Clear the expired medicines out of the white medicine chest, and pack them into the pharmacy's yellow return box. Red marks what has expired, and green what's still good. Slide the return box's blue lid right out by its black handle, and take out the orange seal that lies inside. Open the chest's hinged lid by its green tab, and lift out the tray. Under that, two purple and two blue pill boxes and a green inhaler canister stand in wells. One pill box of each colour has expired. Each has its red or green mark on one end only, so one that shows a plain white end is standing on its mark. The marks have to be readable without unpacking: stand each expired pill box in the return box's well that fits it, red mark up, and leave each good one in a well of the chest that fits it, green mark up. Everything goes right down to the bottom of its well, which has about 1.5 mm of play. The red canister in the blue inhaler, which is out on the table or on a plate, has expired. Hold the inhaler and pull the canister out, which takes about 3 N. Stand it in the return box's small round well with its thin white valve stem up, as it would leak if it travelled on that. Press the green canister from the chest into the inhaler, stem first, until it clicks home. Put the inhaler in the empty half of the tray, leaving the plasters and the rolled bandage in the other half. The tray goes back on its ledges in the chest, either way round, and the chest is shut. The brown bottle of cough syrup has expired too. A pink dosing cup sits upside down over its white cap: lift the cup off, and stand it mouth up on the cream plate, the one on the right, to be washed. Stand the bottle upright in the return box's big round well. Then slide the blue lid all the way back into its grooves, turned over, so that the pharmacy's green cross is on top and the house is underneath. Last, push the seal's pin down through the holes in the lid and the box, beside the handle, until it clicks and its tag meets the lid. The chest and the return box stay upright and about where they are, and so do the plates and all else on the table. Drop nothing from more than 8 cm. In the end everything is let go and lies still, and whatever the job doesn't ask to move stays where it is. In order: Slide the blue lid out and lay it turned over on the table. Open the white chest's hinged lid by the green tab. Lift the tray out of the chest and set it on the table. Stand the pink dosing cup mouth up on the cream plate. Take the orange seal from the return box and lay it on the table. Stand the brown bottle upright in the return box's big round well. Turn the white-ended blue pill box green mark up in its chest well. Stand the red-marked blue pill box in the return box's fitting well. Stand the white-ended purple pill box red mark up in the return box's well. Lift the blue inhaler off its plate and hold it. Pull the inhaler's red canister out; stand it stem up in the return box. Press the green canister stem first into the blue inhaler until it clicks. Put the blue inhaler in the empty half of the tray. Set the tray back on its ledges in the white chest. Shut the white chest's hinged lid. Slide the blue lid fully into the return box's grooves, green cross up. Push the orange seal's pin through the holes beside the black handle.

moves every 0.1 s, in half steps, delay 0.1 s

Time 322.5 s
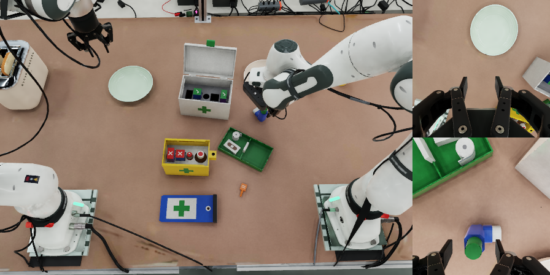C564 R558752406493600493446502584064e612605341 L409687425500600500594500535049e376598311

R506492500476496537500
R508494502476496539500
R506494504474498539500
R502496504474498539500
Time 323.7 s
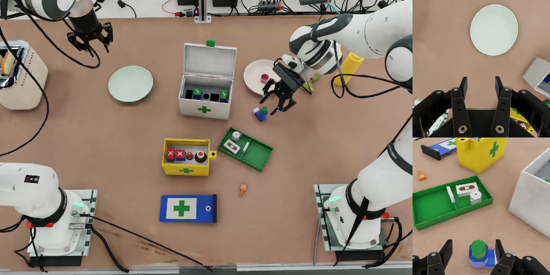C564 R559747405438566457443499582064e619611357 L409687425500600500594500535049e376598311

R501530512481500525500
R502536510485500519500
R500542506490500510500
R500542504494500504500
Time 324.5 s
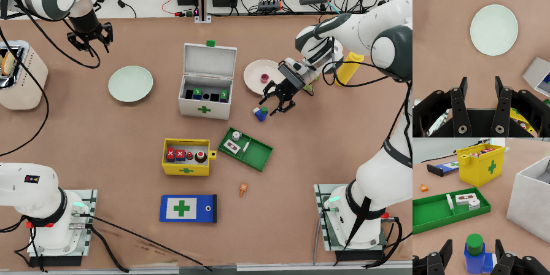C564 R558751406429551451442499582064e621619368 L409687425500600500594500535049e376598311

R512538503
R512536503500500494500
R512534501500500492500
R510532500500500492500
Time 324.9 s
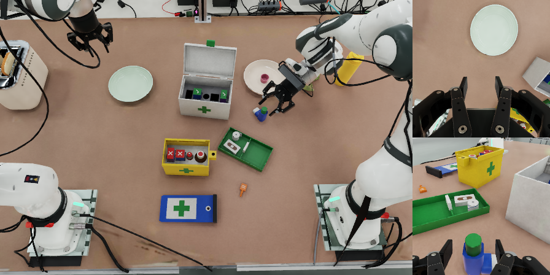C564 R558751406429550451443498582064e622620369 L409687425500600500594500535049e376598311

R510532500500500492500
R510528498500500494500
R508522496
R506512496
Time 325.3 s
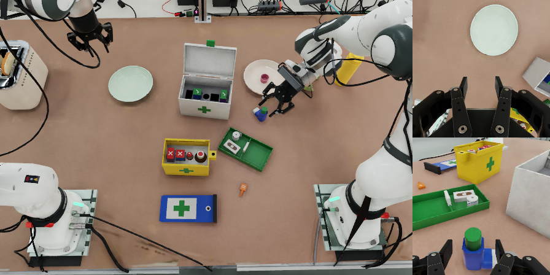C564 R559755407429552452444499583064e622621370 L409687425500600500594500535049e376598311

R504504498
hold
R502496500
R500496500
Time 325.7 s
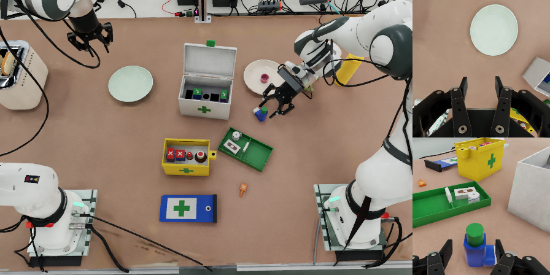C564 R559756407430553452443500582064e621622371 L409687425500600500594500535049e376598311

hold
R500496498
R500496498
R500496498
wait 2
R498502496
R494508494
R490514492
R488520489
R490520492
R494520492
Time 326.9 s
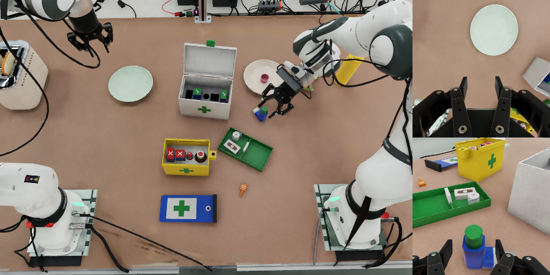C564 R558756406431553451442499582064e621622371 L409687425500600500594500535049e376598311

R496516494
R498514496
R496512496500504500460
R496512496500504500460
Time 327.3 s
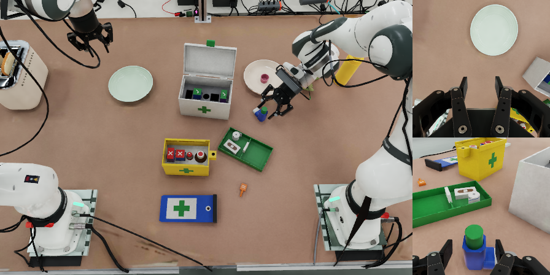C564 R558757406431553451442500582063e621622371 L409687425500600500594500535049e376598311

R496510496498502500460
R496506498500502502460
R496504500500502502468
R496504500500502502468
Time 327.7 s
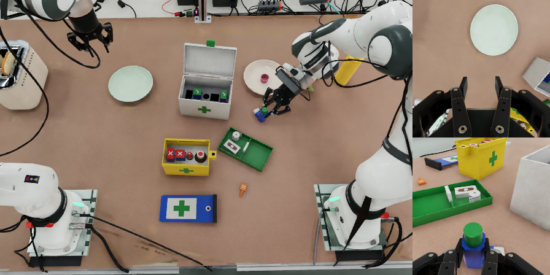C564 R558757405430553451443500582032e621622371 L409687425500600500594500535049e376598311

R498504500500502500468
hold
hold
R502504500
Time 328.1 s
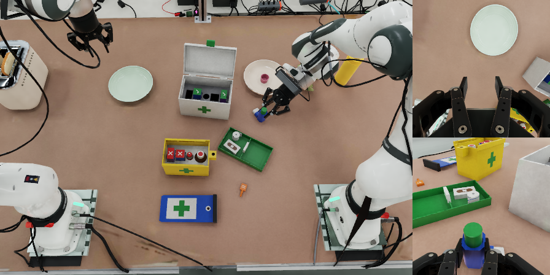C564 R558757405430553452443500582032e621622371 L409687425500600500594500535049e376598311

R502504500
R502480500
R502456500
R502426500e520458459
R502398500e525444441
R502388498500500496490
R508392494500498492490
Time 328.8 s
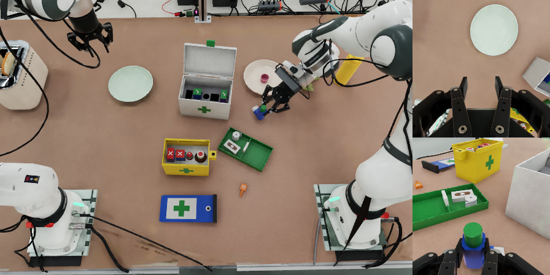C564 R556751407429553453444498583032e621619368 L409687425500600500594500535049e376598311

R510418490505496484490
R511442488507494476490
R506464492513492467490
R502478496518490457490
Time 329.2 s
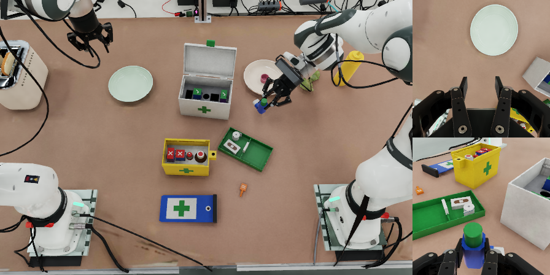C564 R556744408434561455443499582032e621614361 L409687425500600500594500535049e376598311

R498482500522490451490
R496482502524492449490
R498480506524492451490
R500480508526492451490
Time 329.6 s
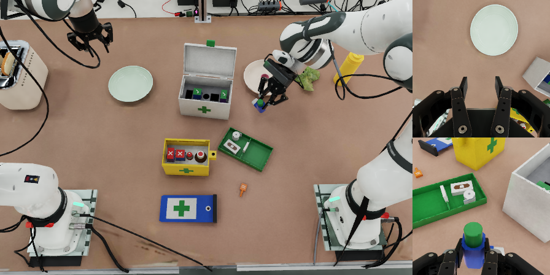C564 R553746409454579460439504579032e617610355 L409687425500600500594500535049e376598311

R504480510526494451490
R503482514526494451490
R501482514528494451490
R501482518528494453490
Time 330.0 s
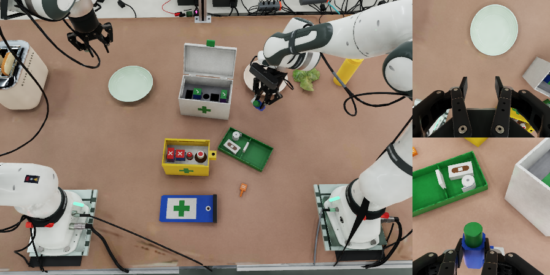C564 R552747410477592469436509576032e613609350 L409687425500600500594500535049e376598311

R499480520528496453490
R501480526530496453490
R501476522532494455490
R499478518534492457490
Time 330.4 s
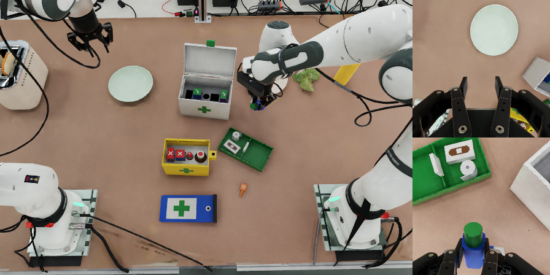C564 R551748409503599484435515574032e608609347 L409687425500600500594500535049e376598311

R500476498536490460490
R501474482540488462490
R508472456539486468490
R517468437537484474490
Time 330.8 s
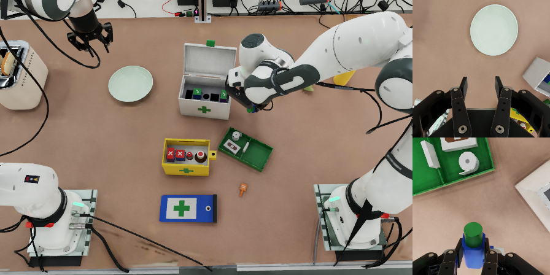C564 R548749405520598500431514571032e605608343 L409687425500600500594500535049e376598311

R525462441533486481490
R529454439533486487490
R529450439532484493490
R527450431532482495490
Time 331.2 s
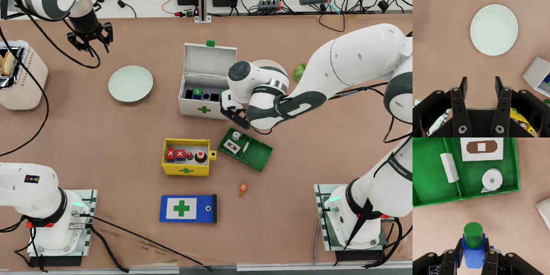C564 R549748393528595514425513565032e606605336 L409687425500600500594500535049e376598311

R522454451526488499490
R520454449526488499490
R518454449528486499490
R517456441532484499490
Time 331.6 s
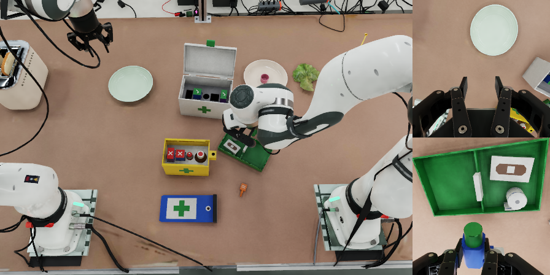C564 R550746381529593524420509559032e610602329 L409687425500600500594500535049e376598311

R516458457528488499490
R516458457528488499490
R518456465528490499490
R517456469528490499490
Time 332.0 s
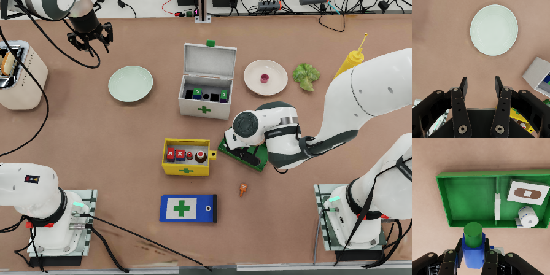C564 R551745369527590533415506553032e613601323 L409687425500600500594500535049e376598311

R515456483526494499490
R514466495524496499490
R512474505522496499490
R510478510520498501490
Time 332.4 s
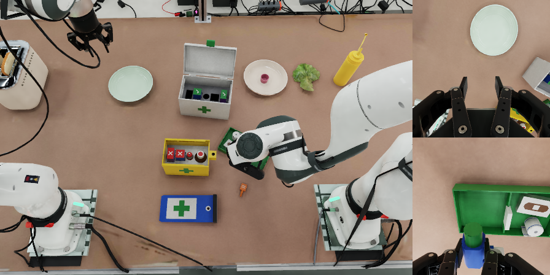C564 R552745361527588539413505548032e614600320 L409687425500600500594500535049e376598311

R507484518518500501490
R503486524518502503490
R501490528516502503490
R499494526514502503490
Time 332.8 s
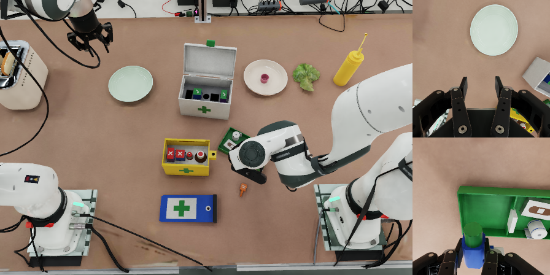C564 R553746361526587542412504548032e614600319 L409687425500600500594500535049e376598311

R495500526512502503490
R493502524512502503490
R491498524512502505490
R489494526512502505490
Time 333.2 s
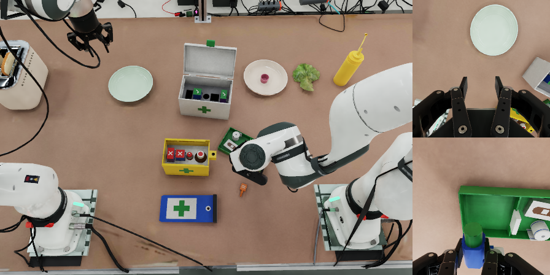C564 R554749361527586542412504548032e613600320 L409687425500600500594500535049e376598311

R487488525510502504490
R487484525510502504490
R485484527512502507490
R485484527512502507490
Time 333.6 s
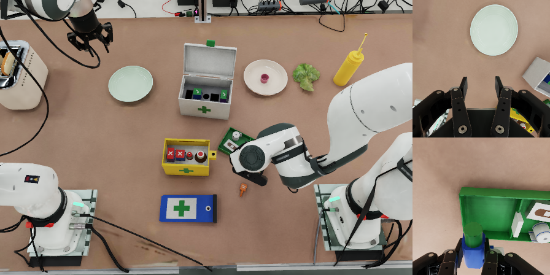C564 R554749361527586543412504548032e612600321 L409687425500600500594500535049e376598311

R487484523510502504490
R491488518506502502490
R495490512
R500492508
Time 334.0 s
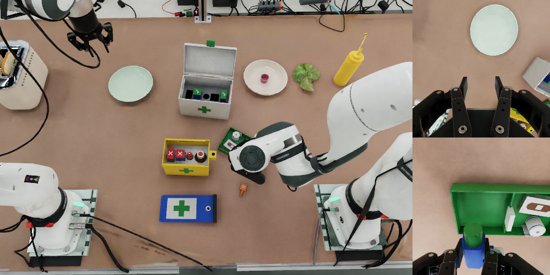C564 R552747364525585546413500549032e612600321 L409687425500600500594500535049e376598311

R504496504
R504496502
R504498500
hold
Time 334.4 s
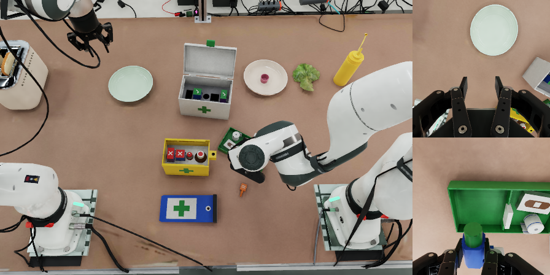C564 R553747364526585546413500549032e612600321 L409687425500600500594500535049e376598311

hold
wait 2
R498520496
R496540490
R497558488
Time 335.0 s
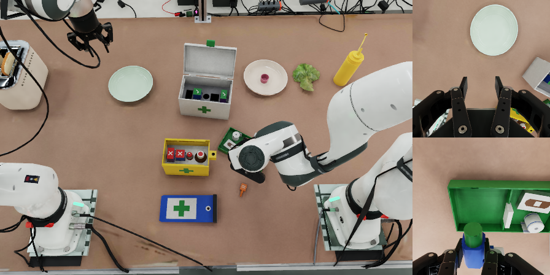C564 R553748364526584548413499549032e610601322 L409687425500600500594500535049e376598311

R497568486
R493568488494500500490
R490554490494500502490
R488546491494500502490
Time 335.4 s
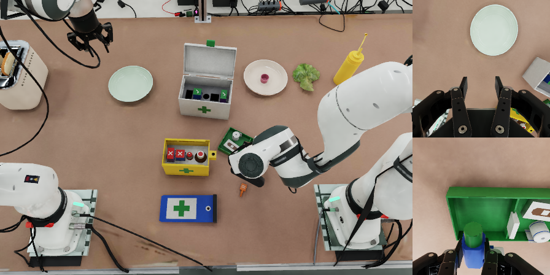C564 R553754363527583549413500549032e606603325 L409687425500600500594500535049e376598311

R490540494494500502490
R492538496494500502490
R494536496494502502490
R496536496494502502490
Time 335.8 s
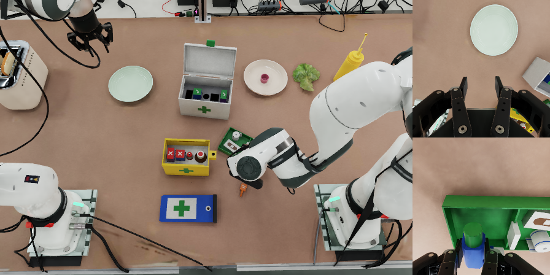C564 R552758363527583549413500549032e602605327 L409687425500600500594500535049e376598311

R496536496494500502490
R496538496494500502490
R498532496494500502490
R498528496494502502490
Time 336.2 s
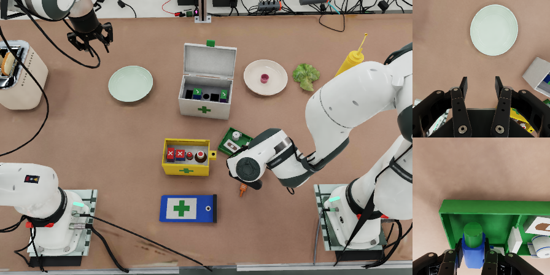C564 R552760363527583549412500548032e600605328 L409687425500600500594500535049e376598311

R496522494494502502490
R496518494494500502490
R496518494494500502490
R498518494494500502490
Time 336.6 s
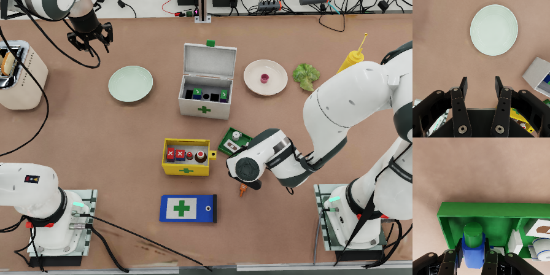C564 R552761363526584548413500549032e599606329 L409687425500600500594500535049e376598311

R500516496
R500512498
R500506498
hold
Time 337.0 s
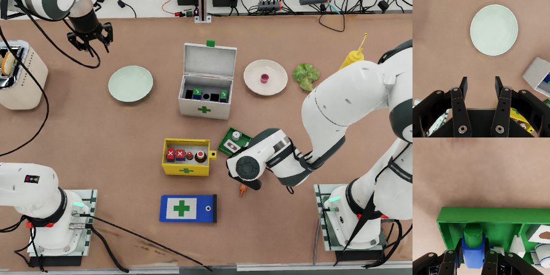C564 R552763363526585546413501549032e598607330 L409687425500600500594500535049e376598311

hold
hold
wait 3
R500496500500500500514
R500498500500500500508
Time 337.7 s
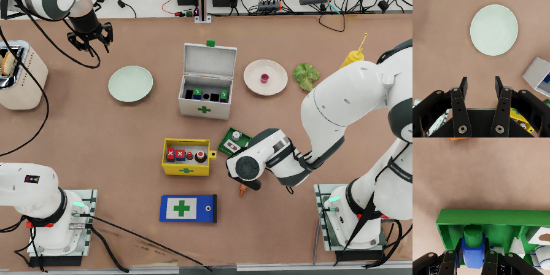C564 R552763362526585546413501549032e598607330 L409687425500600500594500535049e376598311

R502498502500500500508
R502498502
hold
hold
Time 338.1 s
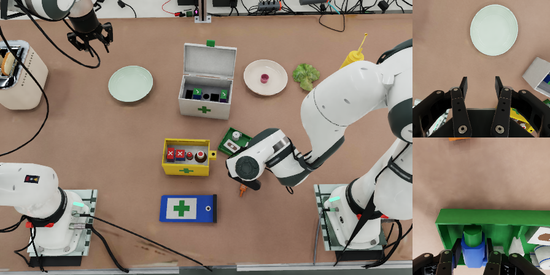C564 R552763363526585546413500549040e599606330 L409687425500600500594500535049e376598311

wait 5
R498474494
R495450488
R493430482
R493418478498502502500
R497430484494502504492
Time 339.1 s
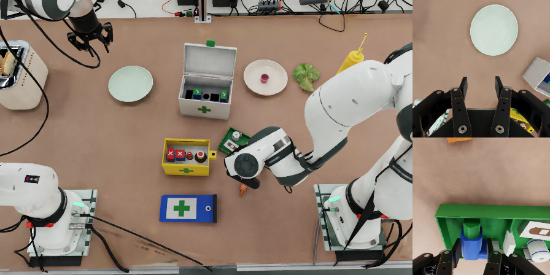C564 R548755362524586545412500548040e604604326 L409687425500600500594500535049e376598311

R502446492488502505492
R502464504475502511493
R493478512465504516500
R487484523457504522500
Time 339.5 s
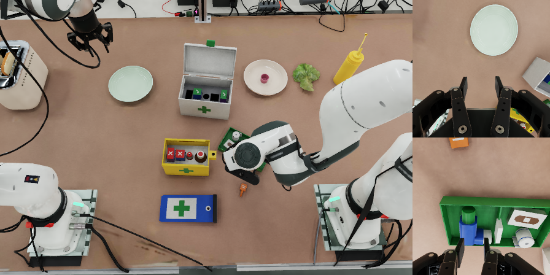C564 R546750362520591537412500547032e610601323 L409687425500600500594500535049e376598311

R483484529455504526500
R479484527457504526500
R481484521461504522500
R485490511471504517500
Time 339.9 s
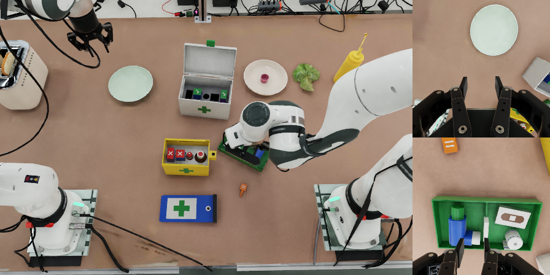C564 R542747367507599512412500548032e614600324 L409687425500600500594500535049e376598311

R486494507475502515500
R484496505477504513500
R486498503484504509500
R490506504490504506500
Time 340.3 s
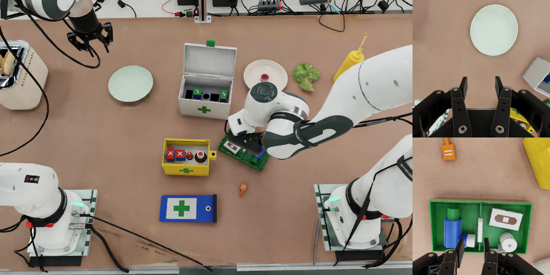C564 R540746369502600503412500548032e615600324 L409687425500600500594500535049e376598311

R492514500492504504500
R492522498494504502500
R494528498494504502500
R494530498494504502500
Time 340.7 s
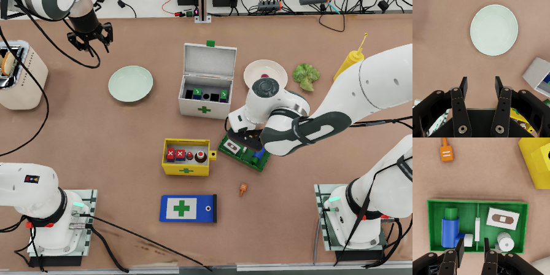C564 R540746369500600503412499548032e615600325 L409687425500600500594500535049e376598311

R496526496494504500500
R498522496494504500500
R498518496494504500500
R496516498494504500500
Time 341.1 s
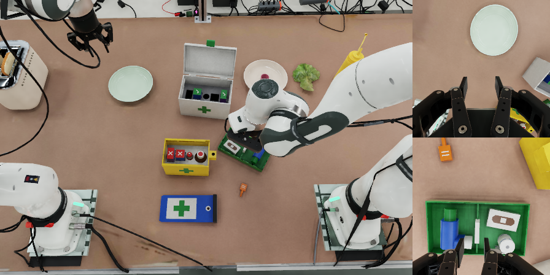C564 R540747369500600502412499548032e614601326 L409687425500600500594500535049e376598311

R496516498494504500500
R496514498
R494510500
R492506500
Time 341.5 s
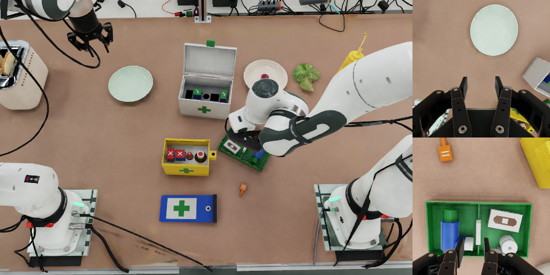C564 R540749369500600500413500549032e613601327 L409687425500600500594500535049e376598311

R492500498
R494498498
R498498498
hold
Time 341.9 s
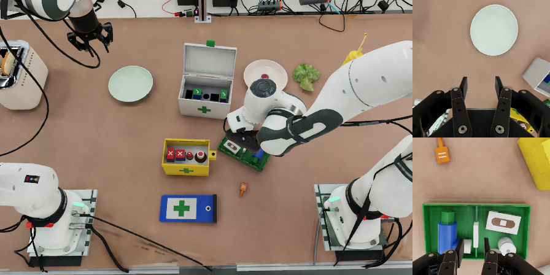C564 R539750369500600500413500549032e612601328 L409687425500600500594500535049e376598311

R504498498
R504498500
R504498498
R504498498
R504498498
R504498498
R504498498
R504510498500500500495
R502522498500498500495
R502534498500498500495
R502544498
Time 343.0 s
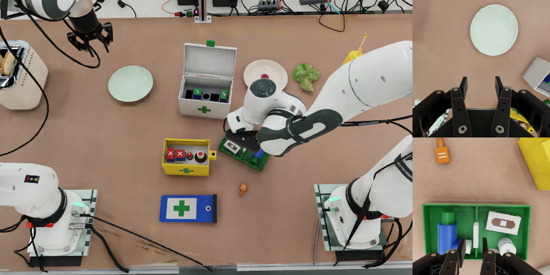C564 R539750369501600499413501549027e611602328 L409687425500600500594500535049e376598311

R500550500
R500552502
R500552504
R500552506
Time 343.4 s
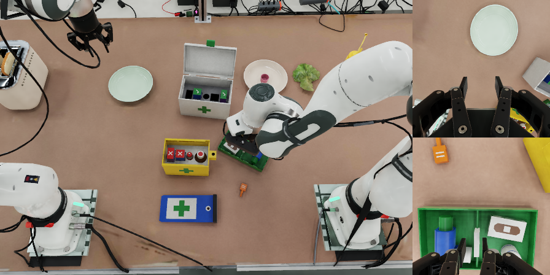C564 R539757367500600498413501548027e607604332 L409687425500600500594500535049e376598311

R500538508
R500526508
R498514510
R497506512
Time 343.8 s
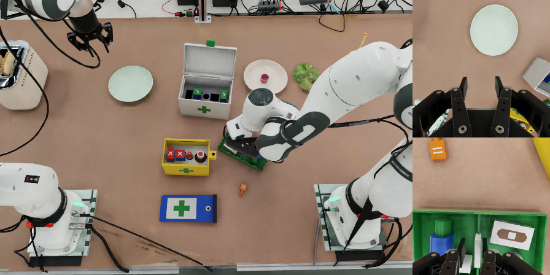C564 R540761367500600497412502548027e605605334 L409687425500600500594500535049e376598311

R497504512506502500473
R497504512506502500473
R498504508504502500475
R498506502502500500491
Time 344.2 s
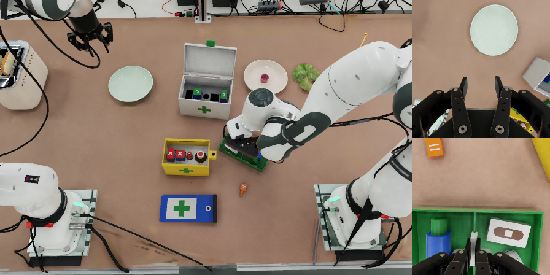C564 R539761368500600499413500549009e605605334 L409687425500600500594500535049e376598311

R498506502500500500491
R498506500500500500491
R498506500
R498506500
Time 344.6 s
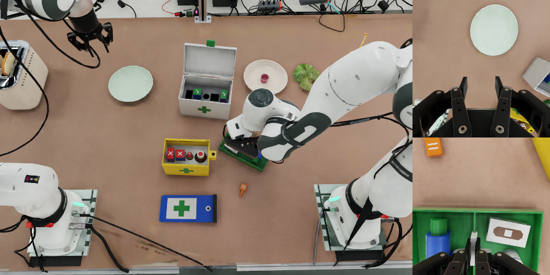C564 R539761368500600500413500549009e605605334 L409687425500600500594500535049e376598311

R498506500
R498506500
R498482500
R498458500
R498428500
R500398498
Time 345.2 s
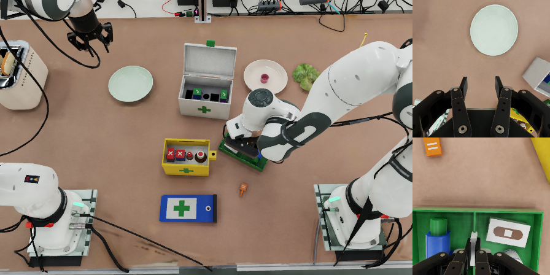C564 R539759369500600500413500549009e607604332 L409687425500600500594500535049e376598311

R504372496
R506358490
R507344488500496502491
R507338486498494502491
